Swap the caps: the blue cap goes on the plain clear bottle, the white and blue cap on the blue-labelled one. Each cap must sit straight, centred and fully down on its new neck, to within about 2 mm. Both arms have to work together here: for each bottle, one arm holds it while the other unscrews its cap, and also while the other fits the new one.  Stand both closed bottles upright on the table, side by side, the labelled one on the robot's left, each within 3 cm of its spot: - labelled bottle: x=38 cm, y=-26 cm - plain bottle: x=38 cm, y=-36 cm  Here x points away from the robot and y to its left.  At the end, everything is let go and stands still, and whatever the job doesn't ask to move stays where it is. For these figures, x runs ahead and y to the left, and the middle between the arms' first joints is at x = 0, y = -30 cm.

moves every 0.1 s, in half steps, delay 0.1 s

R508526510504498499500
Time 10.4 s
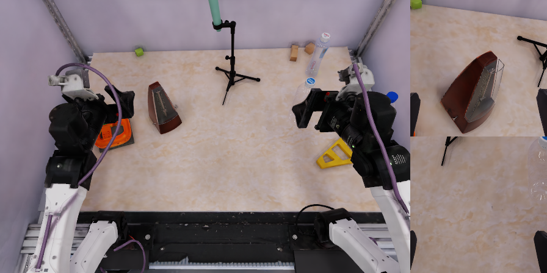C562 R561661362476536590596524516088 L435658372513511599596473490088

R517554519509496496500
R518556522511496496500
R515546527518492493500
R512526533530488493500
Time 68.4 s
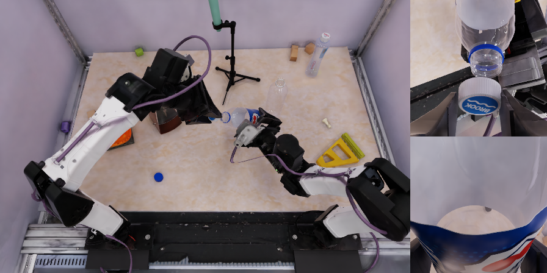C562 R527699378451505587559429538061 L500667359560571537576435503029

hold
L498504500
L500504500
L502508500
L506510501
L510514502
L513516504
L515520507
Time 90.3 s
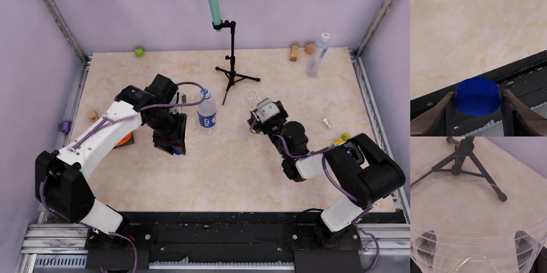C562 R534703391458501591581456538059 L475699351534593511593468485032

R485494450511494461490 L568386506508472465490
R486494453511494461490 L566386506506470465490
R486494453509494461490 L564382507508470465490
R489496457509496463490 L565376512511470463490
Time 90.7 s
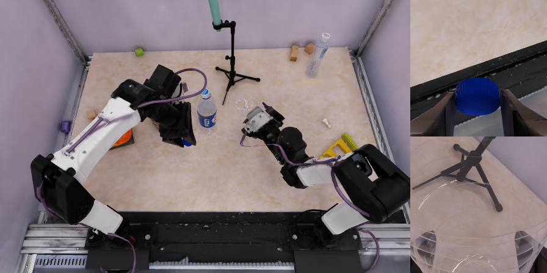C562 R529699384452501588572442539059 L483689353543589517590457497032

R493500460508498465490 L567376512511472461490
R494508464506498469490 L567376512513472462490
R503516474501500474490 L568382516513472462490
R509516483499502482490 L566390518515474464490
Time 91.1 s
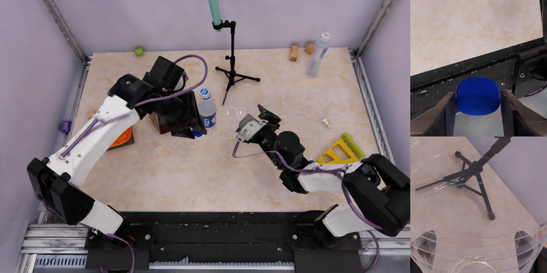C562 R526697380449502586563433539059 L492678354551583524584446507032

R512514490499504486490 L559400521514476468490
R510514490500504490490 L549412523513478472490
R510514490499502492490 L542434526514484478490
R508510489499502492490 L536456527513488484490
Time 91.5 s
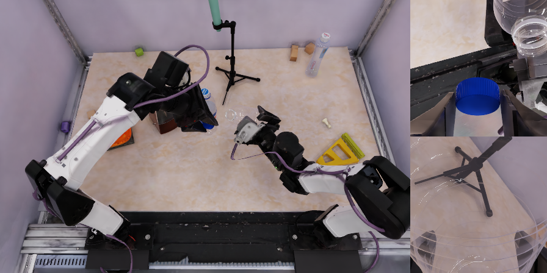C562 R527698379450504587561431538059 L498670355557577530577438514032

R508508491499502494490 L532470524512492488490
R505502495 L531476522512494490490
L529480521510494492490
R502506500 L527482519510496492490
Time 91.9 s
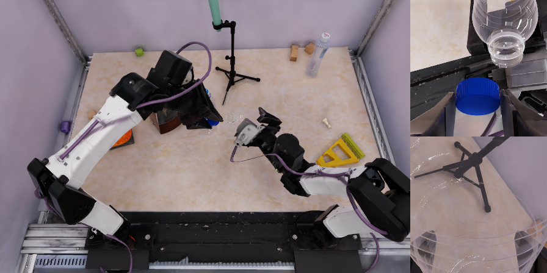C562 R528698378451505587560429538059 L501670357558575532575436514032

R500504500 L527488519509496494490
L525486517509496494490
L520484514509496494490
L516484511507496493490
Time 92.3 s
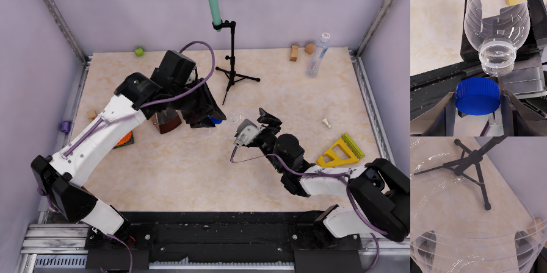C562 R528699378451506587560429538059 L503671359558574533575435514032

L513482508507496495490
L511482508507498495490
L511482508507498495490
L511482508507498495490
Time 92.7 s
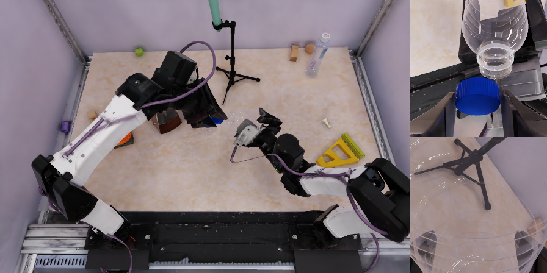C562 R528699378451506587560429538059 L503671359558574533574435515032

L509484506507498495490
L505486505505498497490
L504488503
L500490502
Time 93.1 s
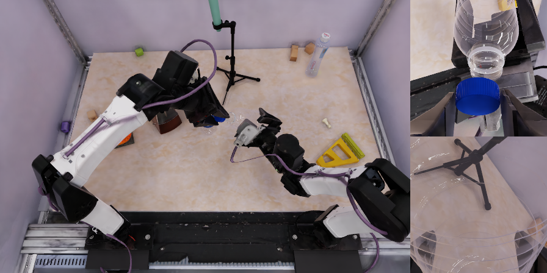C562 R528699378451506587560429538059 L505670360559573535573434514032

L500490500
L500490500
L500492500
L498496500
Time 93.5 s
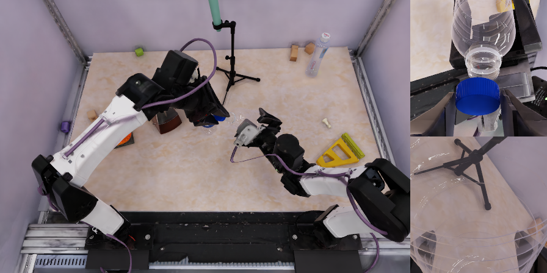C562 R528699378451506587560429538059 L505669360559572536573433514032

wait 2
L502502498
L505506497
L507508497
L511512498
L511514498
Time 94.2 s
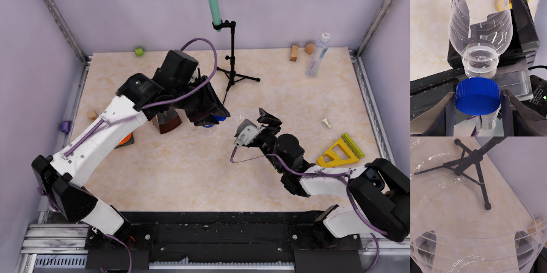C562 R528699378451506587560429538059 L505669359560572536573433513032

L510518500
L508520499
L504522501
L502522500
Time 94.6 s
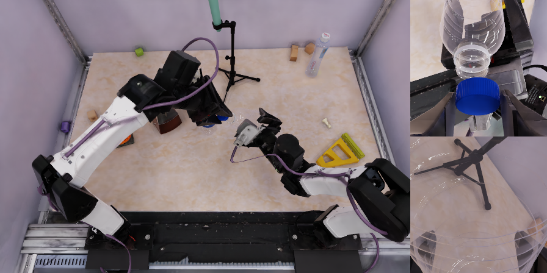C562 R528699378451506587560429538059 L507668359561571537572432512032

L500524500
L500524500
L500524500
L500524498
L500518498
